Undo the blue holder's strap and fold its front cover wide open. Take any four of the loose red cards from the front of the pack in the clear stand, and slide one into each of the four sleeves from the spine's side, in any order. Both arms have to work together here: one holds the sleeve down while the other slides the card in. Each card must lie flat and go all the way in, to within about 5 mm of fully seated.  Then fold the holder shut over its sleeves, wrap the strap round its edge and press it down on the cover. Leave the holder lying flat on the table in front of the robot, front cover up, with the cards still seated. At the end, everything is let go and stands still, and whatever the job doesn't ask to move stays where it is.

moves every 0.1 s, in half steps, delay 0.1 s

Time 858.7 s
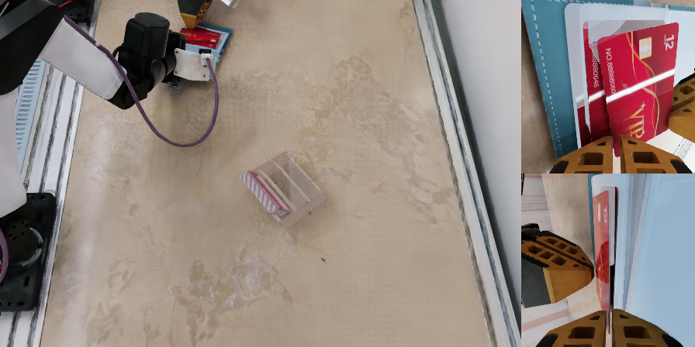C564 R461684413522549584486587453001 L462687424483575435479433428000

R498496488 L500508504
R498496488 L498508504
R500494488 L498508504
R500494488 L498508504
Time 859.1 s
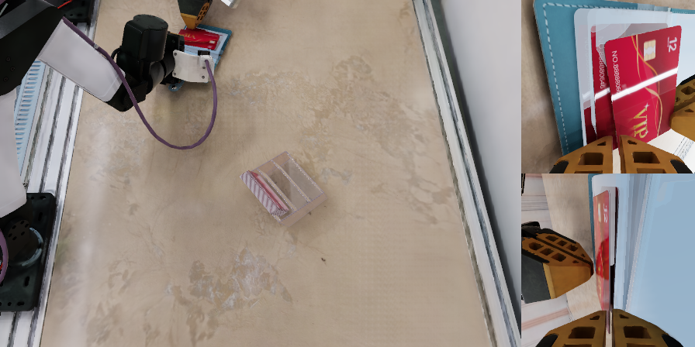C564 R460684412522549585486587454001 L463688423484574435479433429000

R500494490 L498508504
R500494492 L496506504
R502494494 L496506504
R502494494 L496506504
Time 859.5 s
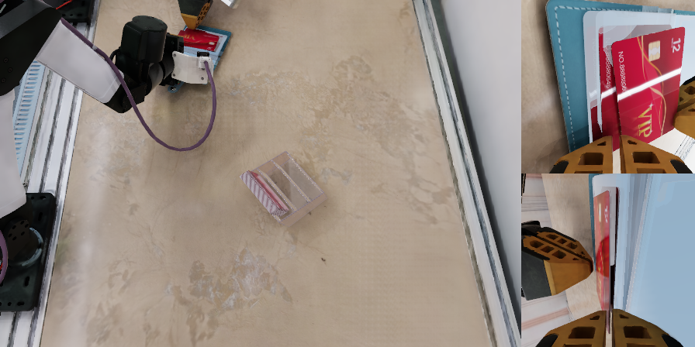C564 R460684411522549584486587453001 L463688423484574435479433429000

R502494496 L496506504
R502494496 L496506504
R502494496 L496506504
R502494496 L496506504
R502494494 L496506504
R502494496 L496506504
R502494496 L496506506
R502494498 L496504506
R502494498 L496504506
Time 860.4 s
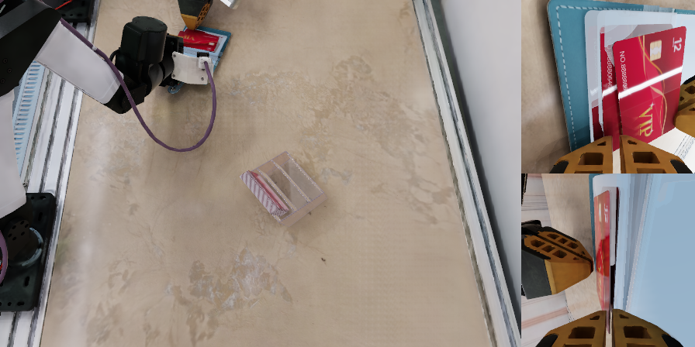C564 R460684411522549584486587453001 L463688423484574435479433429000

R502498498502500500507 L496504506
R502500498 L496504506
L496504506
L496504506
L496504506
L496504506
L498502504
L498502504
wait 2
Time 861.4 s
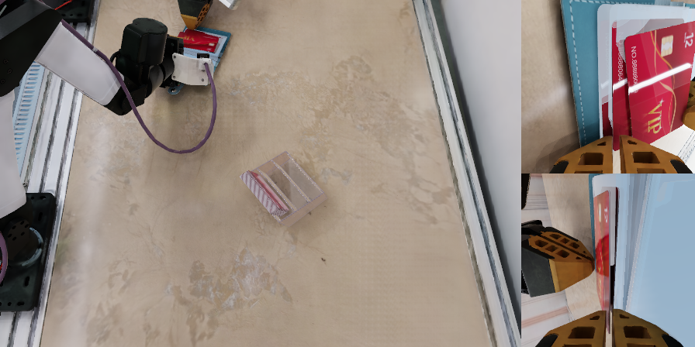C564 R460684410522548585486587453001 L462689424483576437478434428000

L498494496
L498494496
L500494496
L498482494496498502500
L498468492496498504500
L498462486494496504500
L496456480494496504500
L496464474492496500500
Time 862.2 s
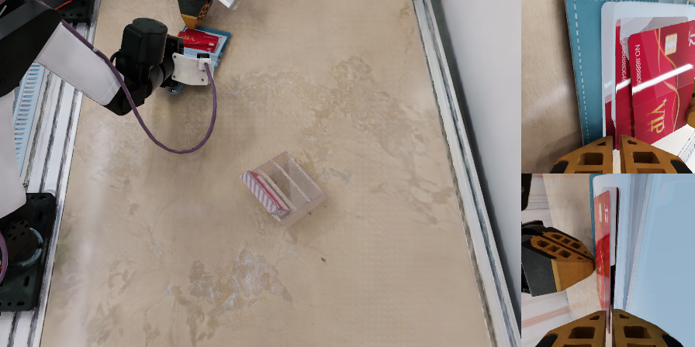C564 R460684410522548585486588454001 L462689425482576437479435427000

L497468472492496498500
L497470472492498498500
L497476472490498498500
L495482472490498500500
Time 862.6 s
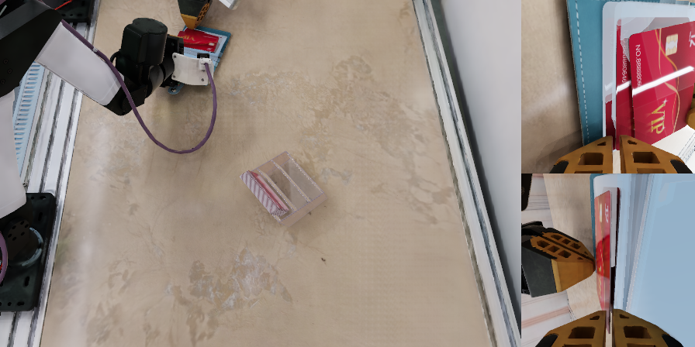C564 R460684410522548585486588454001 L462689425483577438480436426000

L495488472490498500500
L495488472490498500500
L495488472490498500500
L495488472488498500500
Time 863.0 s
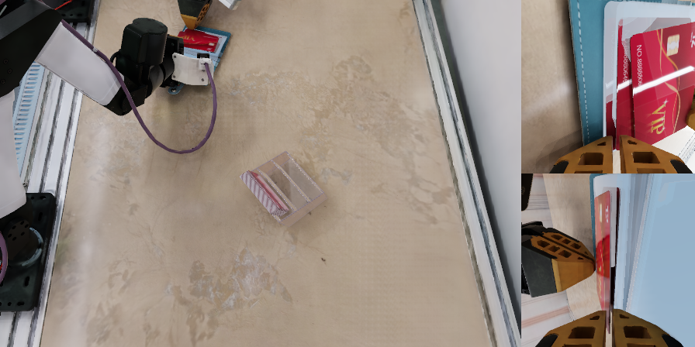C564 R460684410522548585486588454001 L462689424483577438480436426000

L494486476490500500500
L496482478492500498500
L496482478492500498500
L496482478492500498500
L496482478492500498500
L496482478492500498500
L496482478492500498500
L496482478492500498500
L496482478492500498500
L496482478492500498500
L498476486492502498500
L500468494494502498500
L500460496494502498500
L500454496494502498500
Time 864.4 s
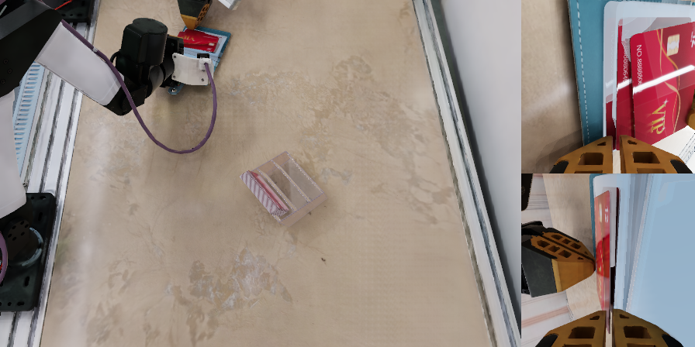C564 R460684410522548585486588454001 L462689425483577438480436426000

L496454486492500500500
L496452480490498500500
L496452476490496500500
R500504500 L497458472488496500500
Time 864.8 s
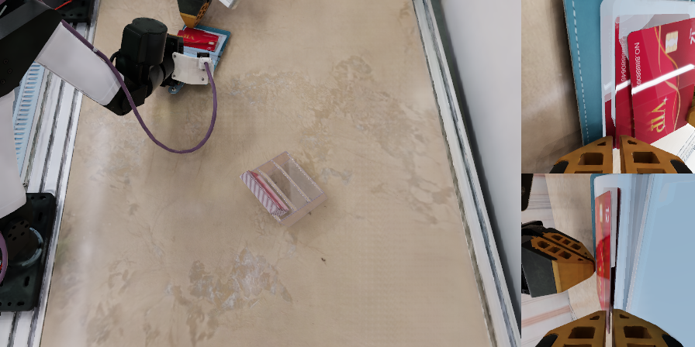C564 R460683411522547585486588455001 L462688425482577439479437426000

R500506500 L499462468488494498500
R500506498 L499466464486496498500
R500506498 L499466464486496498500
R500506498 L499466464484496496500
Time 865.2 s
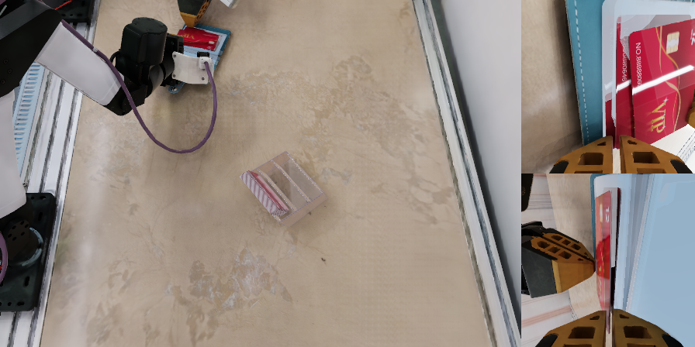C564 R460683411522547586486588455001 L462688425482578440480437425000

R500506498 L499466466486498498500
R500506500 L497468470486500498500
R500506500 L497466470486500498500
R500506500 L497466470486500498500
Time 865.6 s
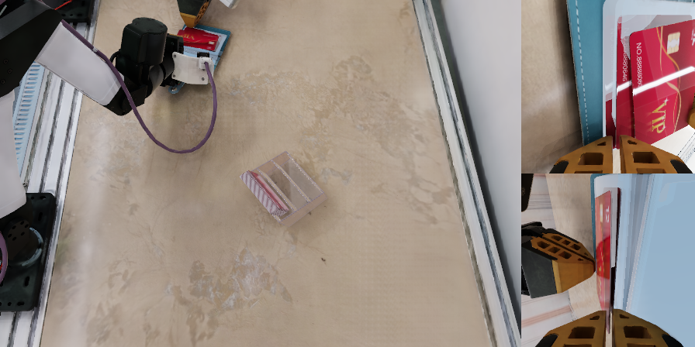C564 R460683411522547586486588455001 L462688425482578440480438424000

R500504500 L497466470486500498500
R500504500 L497466470486500498500
R500504500 L497466470486500498500
R500504500 L497466470486500498500
R500504500 L497468470486498500500
R500504500 L497470472484498500500
R500506498 L498478482488496502500
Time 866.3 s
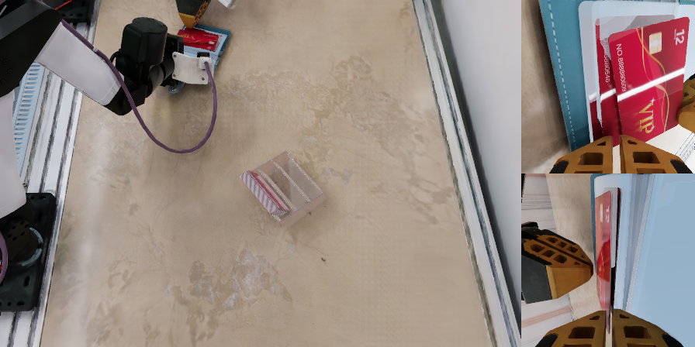C564 R460683411522547586486588455001 L461686423482578439478437426000

R498508498 L502484490492494502500
R498508496 L502486492492494500500
R498508496 L502486494494496500500
R498508496 L502486494494496500500
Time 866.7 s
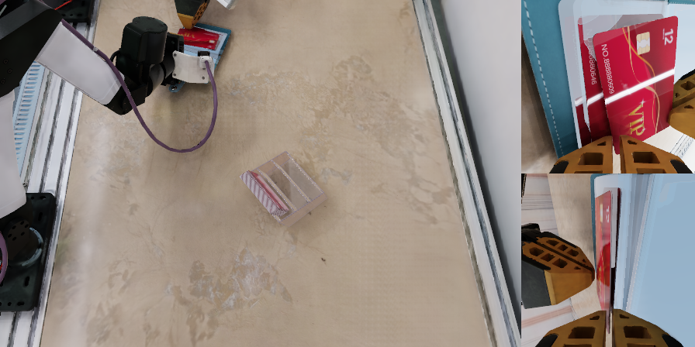C564 R460683411522547586487588455001 L461686422482576438478435427000

R498508496 L504486494494496500500
R498508496 L504486494494496500500
R498508496 L504486494494496500500
R498508496 L504486494494496500500
R498508496 L504486494494496500500
R498508496 L504486494494496500500
R498508496 L504488496494496500500
R498508496 L506490498
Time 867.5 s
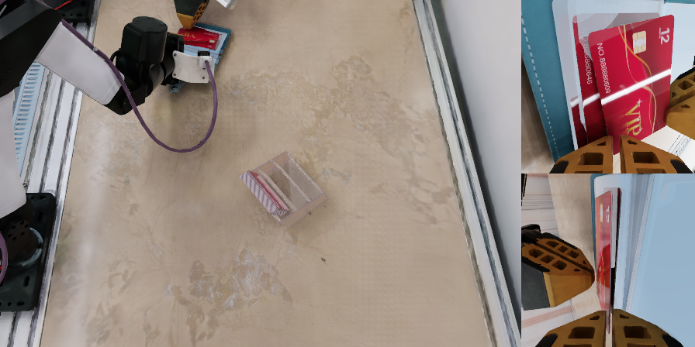C564 R460683411522546586487589455001 L461685421481575437479434428000

R498508496 L506492500
R498508496 L506494500
R498508496 L506494502
R498508496 L506494502
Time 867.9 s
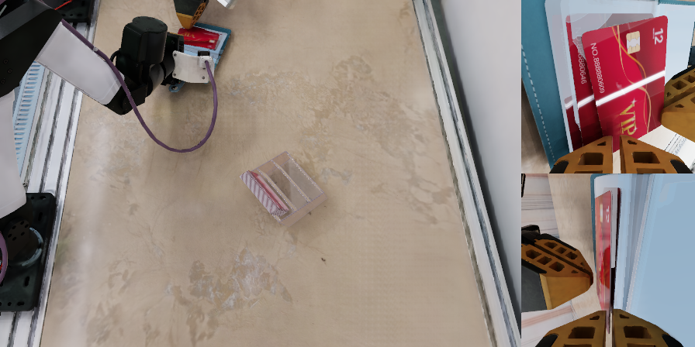C564 R460683411522546586487589455001 L461685421481574436480433428000

R498512496494500502500 L506494502
R498516496492500504500 L506494502
R498520494490500504500 L506494502
R498524494490500504500 L506496502
R496526492490500504500 L504498502
R496526492490498504500
R496522492490498504500
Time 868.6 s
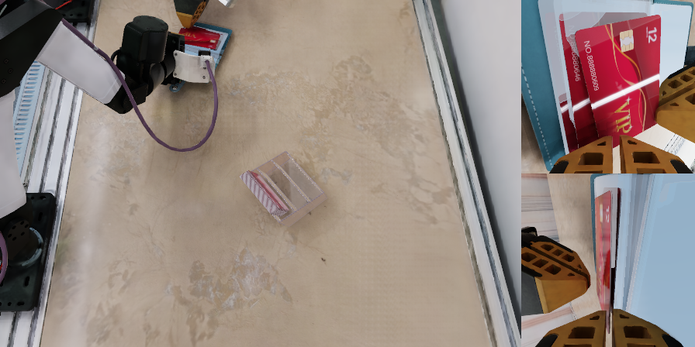C564 R461683411522547585486588455001 L461684421482574436480433428000

R496520492490498504500
R494520494492498504500
R494520494492498504500
R494518494492498504500
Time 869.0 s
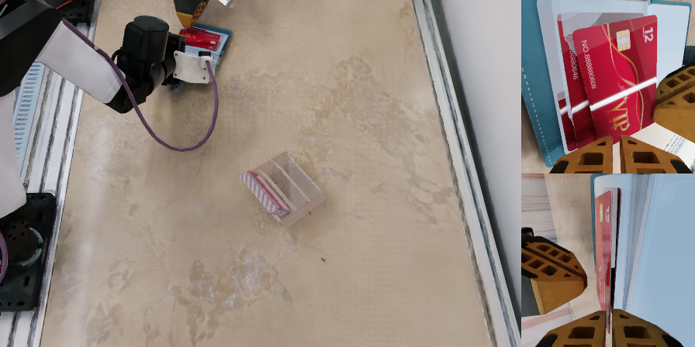C564 R461684411522548585486588454001 L461684421482574436480433428000

R494518494492498504500
R494518494492498504500
R494518494492498504500
R494518494492498502500
R494516494494498502500
R494516494494498502500
R494516494494498502500
R494516494494498502500
R494516494494498502500
R494516494494498502500
R494516494494498502500
R494516494494498502500
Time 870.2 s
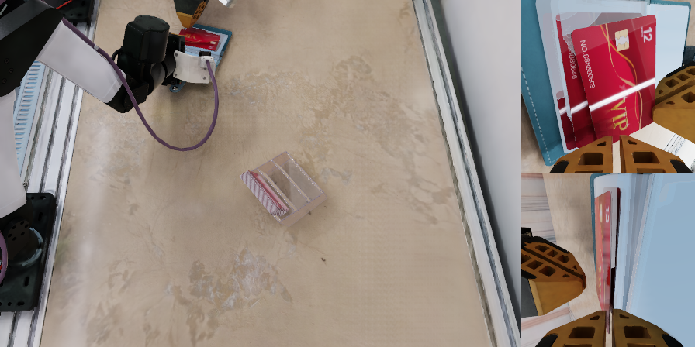C564 R461684411522548585486587454001 L461684421482574436480433428000

R494516494494498504500
R496514494496500504500
R496514494496500504500
R494514494496500504500
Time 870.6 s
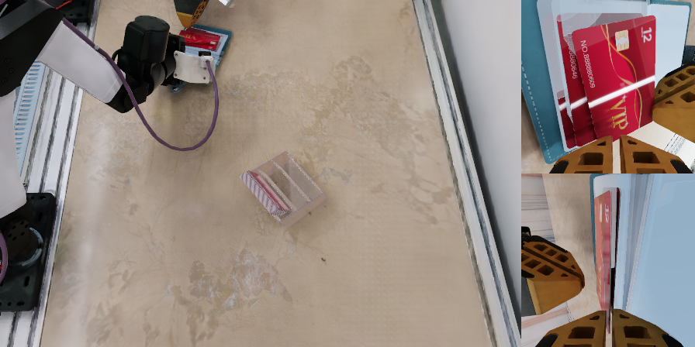C564 R461684411522549585487587453001 L461684421482574436480433428000

R494512494496500504500
R494512494496500504500
R496514494496500504500
R496514494496500504500
R496512494496500504500 L506508502500500498500
R494512494496500504500 L510516504502500496500
R494512494496500504500 L510520506
R494512494496500504500 L508526506
R496512494496500504500 L504530504
R496512494496500504500 L500532504
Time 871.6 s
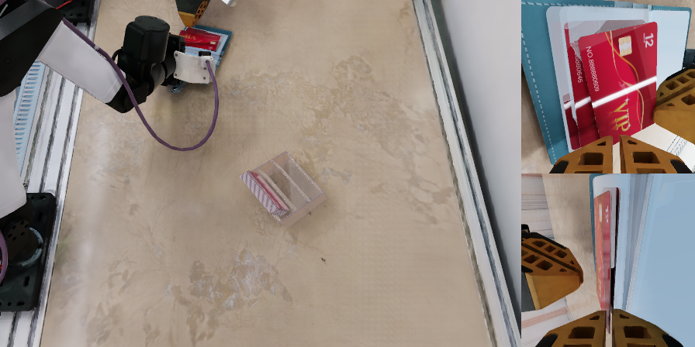C564 R461684411522549585487587453001 L462684421484575435479433428000

R496512494496500504500 L496536504
R494512494496500504500 L492538506502504504500
R494512494496500504500 L490540506504504506500
R496512494 L490540508504504504500
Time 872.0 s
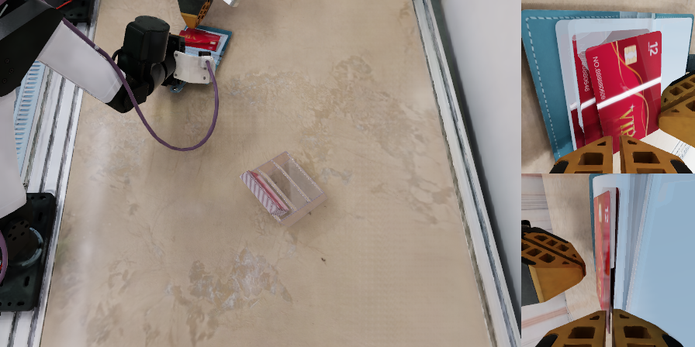C564 R461684411522549585487587453001 L463685421485575435478434428000

R496512494496500504500 L492538508
R496512494 L492538508
R494512496 L490536508
R494512496 L488534506504502504500
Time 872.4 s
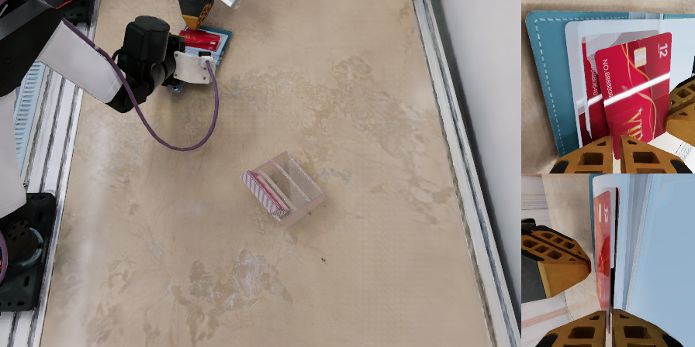C564 R461684411522549584487587453001 L464687422485575435478434429000

R494512496 L486526504502502506500
R496510494 L486522502502502506500
R496512494 L486522502502502508500
R496510494 L486522502502502508500
R496510494 L486522502502502508500
R496510494 L486522502502502508500
R496510496 L484522502502502508500
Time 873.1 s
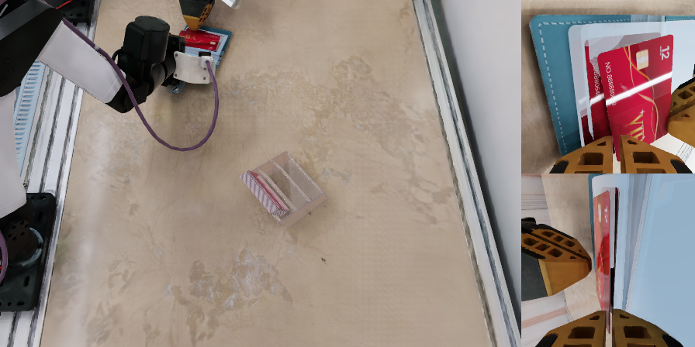C564 R461684411522549584487587453001 L464687422485575435478434429000

R496510496 L486518502502502506500
R496510496 L488518502
R496510496 L488518502
R496510496 L488518502
R496510496 L488516502
R496508496 L488516502
R496508496 L488516502
R496508496 L488516502
R496508496 L488516502
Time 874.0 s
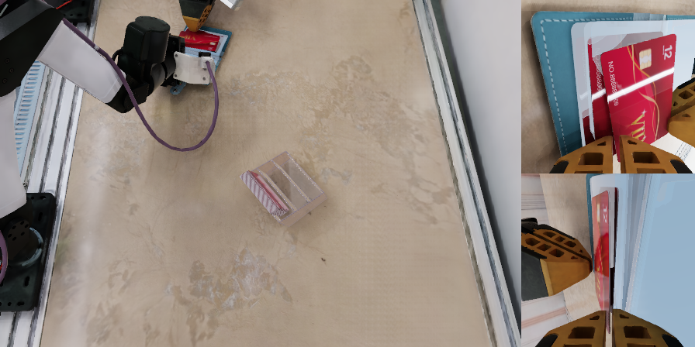C564 R460685411522550584487587452001 L464688422484574434479433429000

R496506498 L488516504
R496506498 L488516504
R496506498 L488514504
R498504498 L488514504
R498504496 L488516504
R498504498 L488514504
R498504498 L488514504
R496504498 L488514504
R498504498 L488514504
R498504498 L488514504
R498504498 L488514504
R496504498 L490520504
R498504498 L492526506504502502500
R498504498 L492526506
R498504498 L492530508506504500500
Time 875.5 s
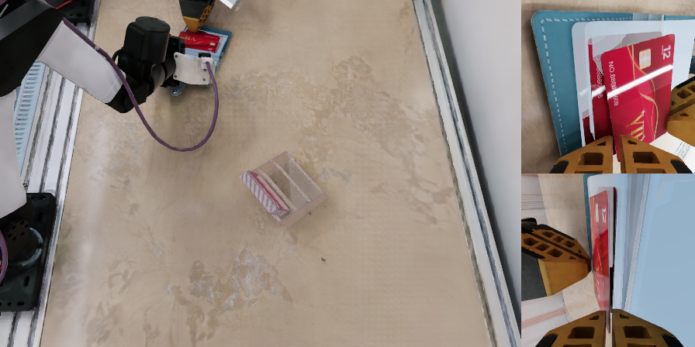C564 R460685411521550584486587452001 L464688421484573434480432430000

R498504498 L492534508508504500500
R498504498 L492534508508504500500
R498504498 L492534510508504500500
R496504498 L492530510510504500500
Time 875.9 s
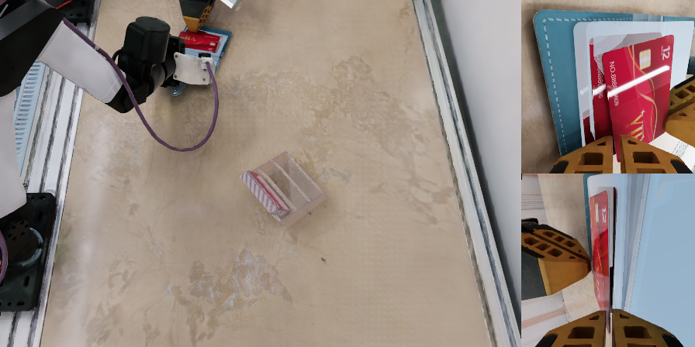C564 R460685411521550584486587452001 L464688421484572432481430431000

R498504498 L492526508510504500500
R498504498 L492526508510504500500
R498504498 L492528508510504500500
R498504498 L492528508510504500500
R498504498 L492528508510504500500
R498504498 L492526508510504500500
R498504498 L492528508510504500500
R498504498 L492528508510504500500
R498504498 L492528508510504500500
R498504498 L492526508510504500500
R498504498 L492526508510504500500
R498504498 L492526508510504500500
R498504498 L492528508510504500500
R498504498 L492528508510504500500
R498504498 L492528508510504500500
R498504498 L492528508510504500500
R498504498 L492526508510504500500
R498504498 L492528508510504500500
R500504498 L492528508510504500500
R500504498 L492528508510504500500
R498504498 L492526508510504500500
L492528508510504500500
L492528508510504500500
L492526508510504500500
L492528508510504500500
L492528508510504500500
R498502496 L492528508510504500500
R498502492 L492526508510504500500
R496502490 L492528508510504500500
R494502490 L492528508510504500500
R494502486 L492528508510504500500
R494500484 L492528508512504500500
R492500484 L492528510512504500500
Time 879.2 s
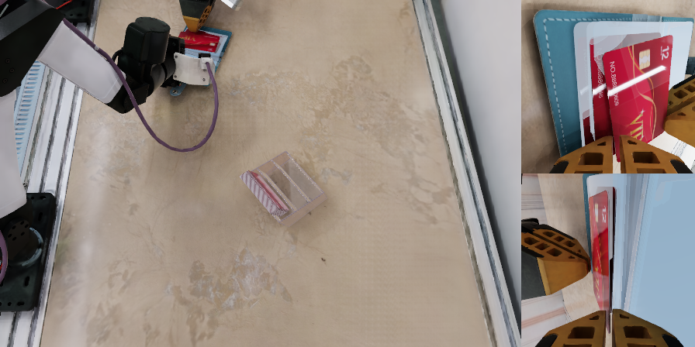C564 R460685411521550584486587452001 L464688421484571432481430431000

R492498482 L492528510512504500500
R494498482 L492528510512504500500
R494498484 L492528510512504500500
R494498484 L492528510512504500500
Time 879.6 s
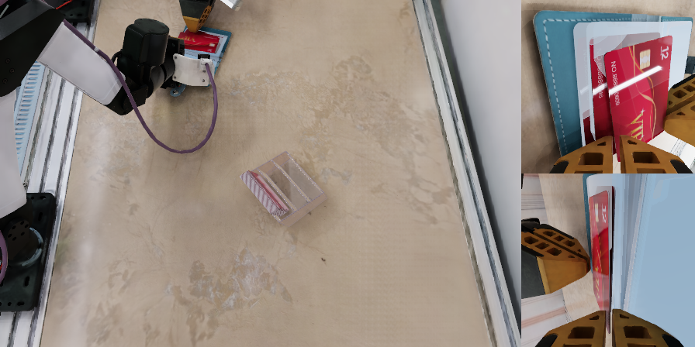C564 R460685410522550584486587452001 L464688421484571431481429432000

R494498484 L492528510512504500500
R494498484 L492528510512504500500
R494498484 L494528510512504498500
R494498484 L494528512512504498500
R494498486 L494528512514504498500
R498498492 L494528512514504498500
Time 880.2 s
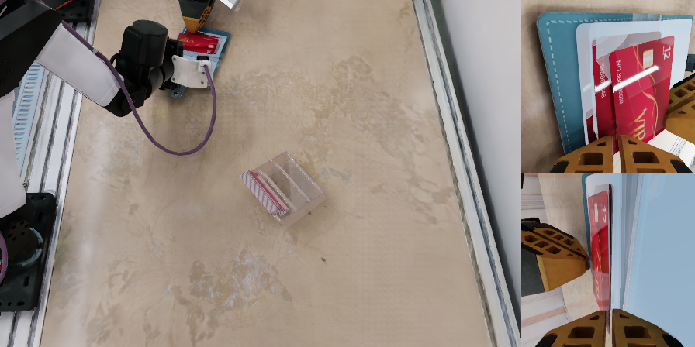C564 R460685409522550584486587452001 L463688421484570431482429432000

R500498494 L494526512514504498500
R500496494 L496526512514504498500
R500498498 L496514514514504498500
R500500502 L496502514514504498500
R500500502 L496494514514506498500
R500500504 L496486514514506498500
R500500504 L496478516514506498500
L496470516514504496500
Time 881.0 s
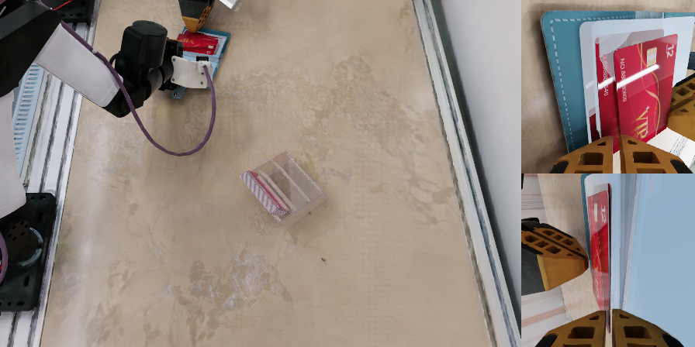C564 R459685409522550584486587452001 L463688421483571432482430431000

R500500502 L498462514512504496500
R500498500 L500456512508504494500
L494462518506504494500
L484472522506504496500
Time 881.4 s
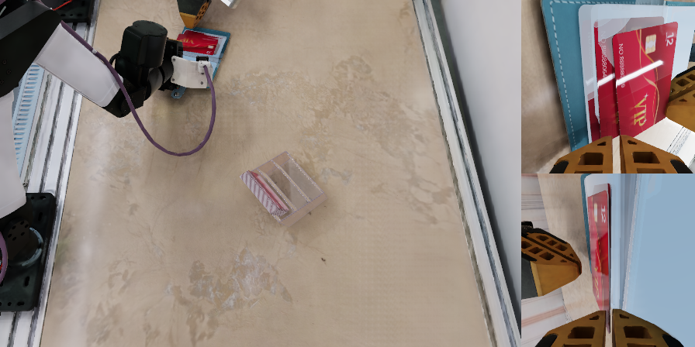C564 R459685409522550584486587452001 L462686423481573434482432429000

L486478522506502496500
L484484522506502498500
L480490522
L482498520
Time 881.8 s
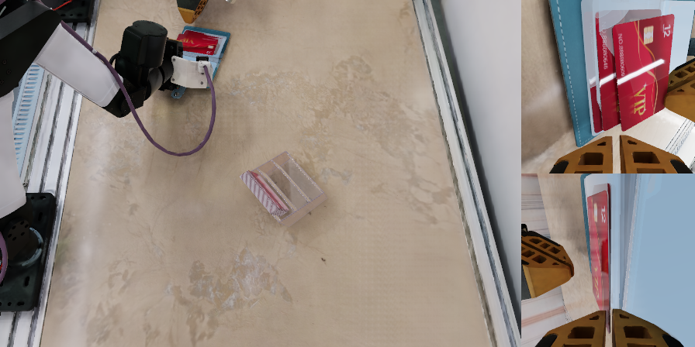C564 R459685409522550584486587452001 L461685425482574435480432429000

L488502516504502496500
L494504510504502496500
L498506508504502494500
L502504508504502494500
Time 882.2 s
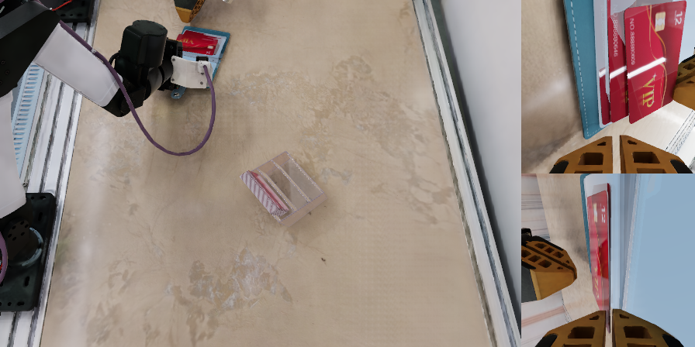C564 R459685409521550584486586452001 L459686426481574435481432429000

L502504508504500494500
L502498506
L502494504502498496500
L502492504
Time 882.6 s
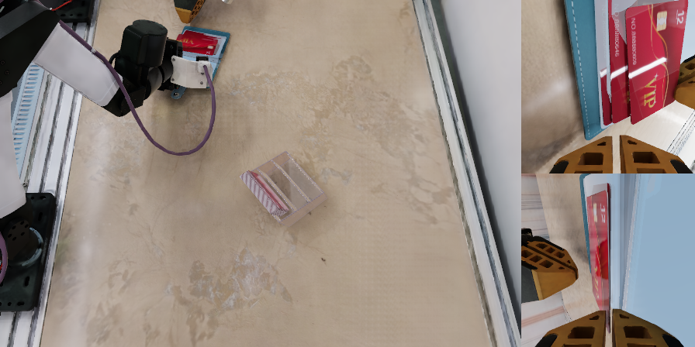C564 R459685409521551584485586451002 L459686426481574435480432429000

L502492504
L502492504
L502492504
L502492504
L502492504
L504492502
L504494502
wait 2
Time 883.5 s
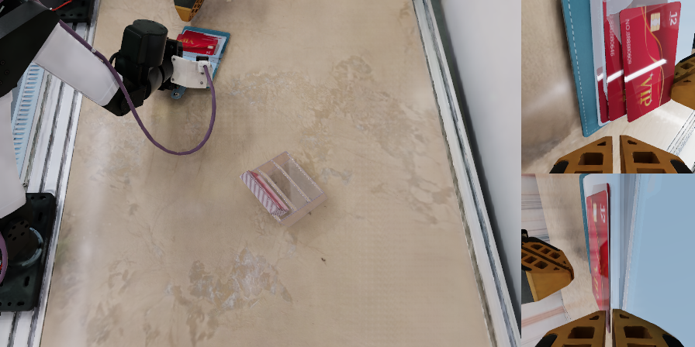C564 R459685409521551583485586451002 L460685426483574435480433429000

hold
L504510502
L508518500
L508520500
L506524500
L502528500
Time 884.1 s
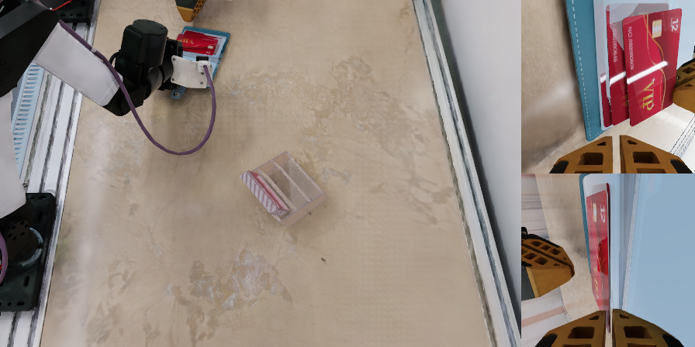C564 R459685409521551583485586451002 L461686426484575435478433429000

L500528500
L496530500500500508500
L494528500500500508500
L494528500500500506500
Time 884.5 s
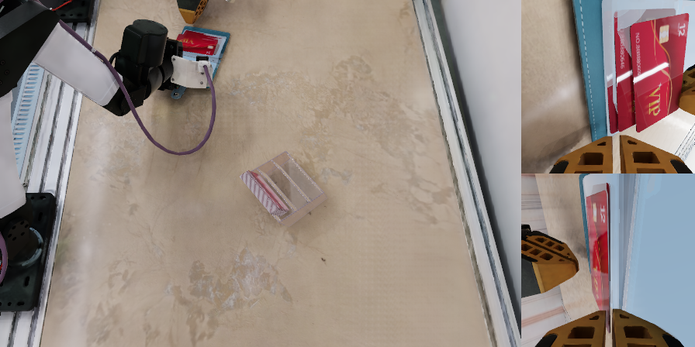C564 R459685409521551583485586451002 L462687426485575435478434429000

L494528498500500506500
L496524500
L496522500500500506500
L496516500500500506500
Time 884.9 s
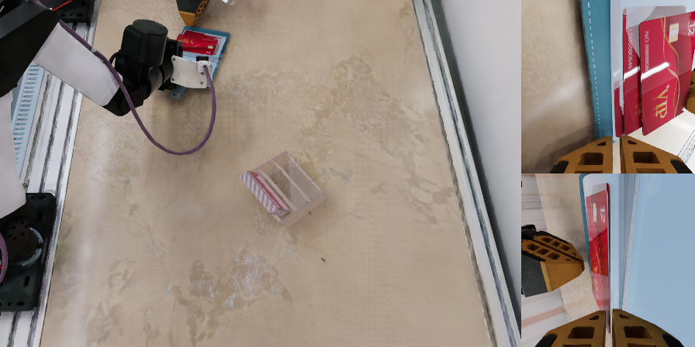C564 R459685409521551583485586451002 L461689426485575435478434429000

L496512500
L496512500502502506500
L496512500502502506500
L496512500500502506500
L496512500500502506500
L496512500
L496512500
L496512500500502506500
L496512500500502506500
L498508500
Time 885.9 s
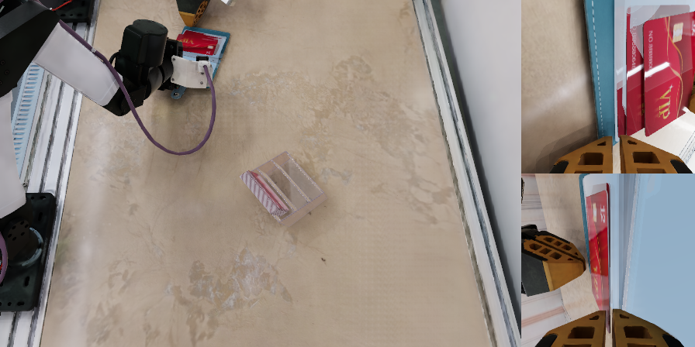C564 R459685409521551583485586451002 L461690426484575435479434428000

L500504500
hold
hold
hold
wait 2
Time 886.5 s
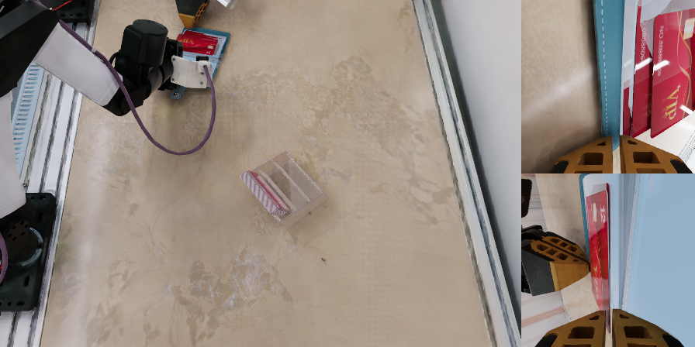C564 R459685409521551583485586451002 L461691426483574435480433428000

hold
hold
hold
hold
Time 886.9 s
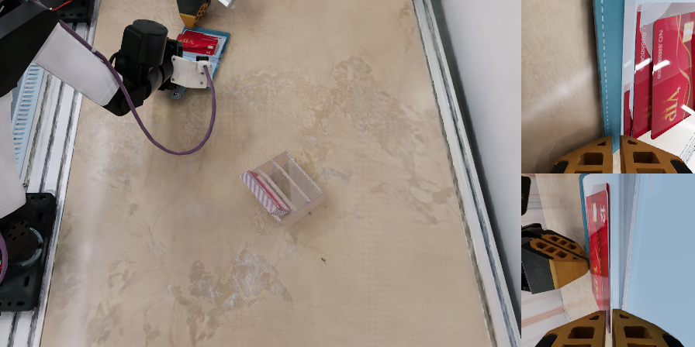C564 R459685409521551583485586451002 L461691427483575436479433428000

hold
R500496500504500498500 L496514508508500500500
R500490502 L496528518514502500500
R500490502 L496528516512502500500
R502488502 L496536524518502500500
R502486502 L495544528522502500500
R502486502 L495546530522502500500
R502486502 L495552534526504498500
R502486502 L495558538528504499500
R502486502 L495562542532504499500
R502486502 L495564544532504499500
R502490502 L495564544532504499500
R500494500 L495564544532504499500
R500494500 L495560542532504499500
R500494502 L495554538530506499500
R500494502 L495554538530506499500
R500492502 L497556540530506499500
R500494500 L497556540530506499500
R500494502 L497556540530506497500
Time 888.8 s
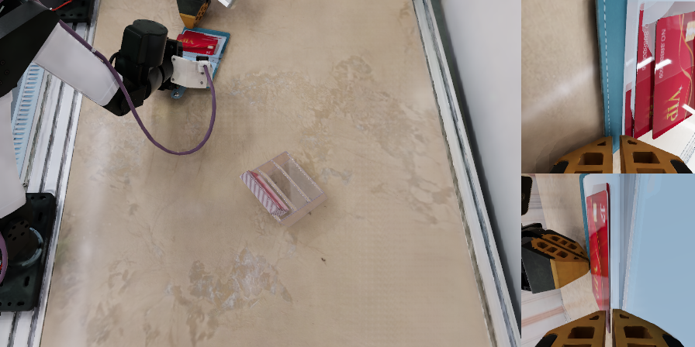C564 R459685409521551583486586451002 L461691427482575436479434428000

R500494500 L497556540530506497500
R500492502 L497556540530506497500
R500494500 L497556540530506497500
R500494500 L497556540530506497500
R500494502 L497556540530506497500
R500494500 L497556540530506497500
R500494500 L497556540530506497500
R500494500 L497556540530506497500
R500494502 L497556540530506497500
R500494500 L497556538530506497500
R500494500 L497556540530506497500
R500494500 L497556540530506497500
R500494500 L497556540530506497500
R500494502 L497556540530506497500
R502494502 L497556540530506497500
R502494502 L497556540530506497500
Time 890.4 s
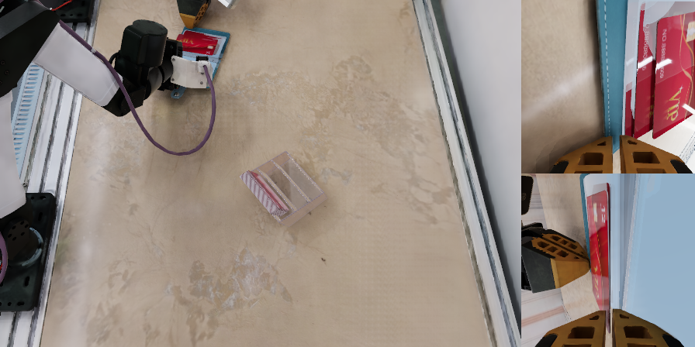C564 R459685409521551584486586451002 L461691427482575436479433428000

R502494502 L497556540530506497500
R500494502 L497556540530506497500
R500494502 L497556540530506497500
R502494502 L497556540530506497500
R502494502 L497556540530506497500
R502494498 L497556538530506497500
R502492494 L497556540530506497500
R502492492 L497556540530506497500
R502492490 L497556538530506497500
R502492486 L497556540530506497500
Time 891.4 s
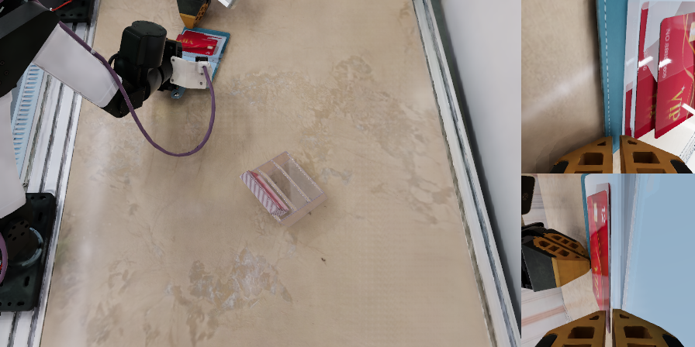C564 R459685408521550584486587452002 L461691427482575436479433428000

R502492484 L497556540530506497500
R502492482 L497556540530506497500
R502492480 L497556540530506497500
R502494482 L497556540530506497500
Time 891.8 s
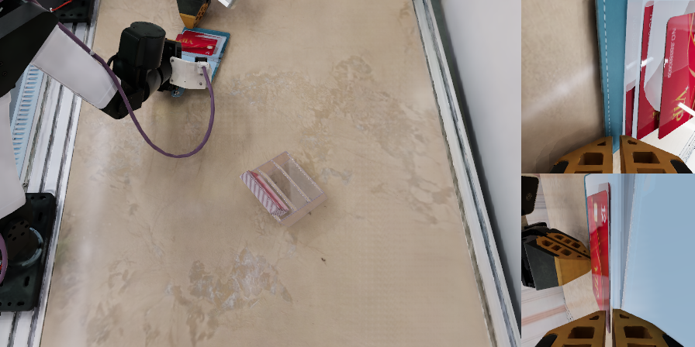C564 R459684408522549584486587453002 L461691427482574436480433428000

R502494484 L497556540530506497500
R502494488 L497556540530506497500
R502494488 L497556540530506497500
R502494488 L497556540530506497500
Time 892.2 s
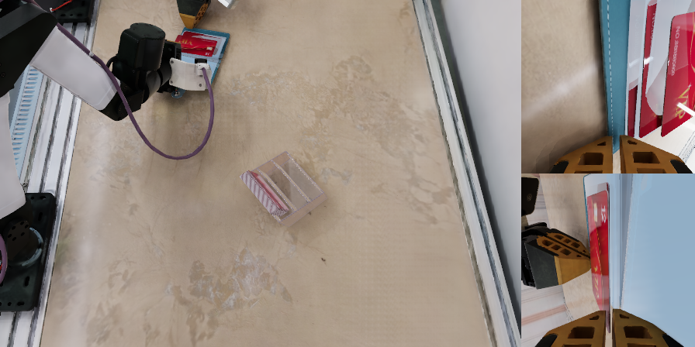C564 R459684407522549584486587453002 L461691427482574436480433428000

R502494488 L497556540530506497500
R504492494 L497556540530506497500
R502492496 L497556540530506497500
R502492498 L497556540530506497500
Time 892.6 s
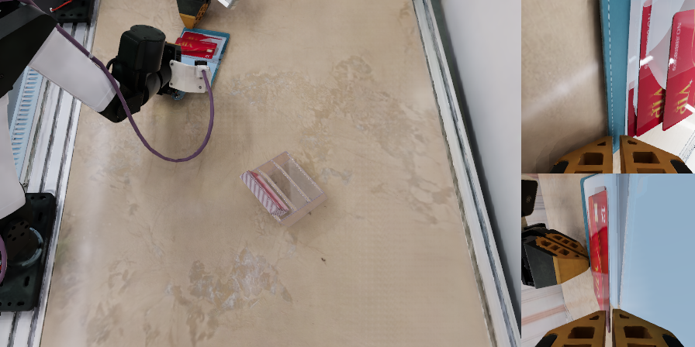C564 R459685406522550584486587452001 L461691427482574436480433428000

R502492498 L497556540530506497500
R502492496 L497556540530506497500
R502492494500504500500 L497556540530506497500
R502492492500506500500 L497556540530506497500
R504494492500508500500 L497556540530506495500
R504494492500510500500 L497556540530506495500
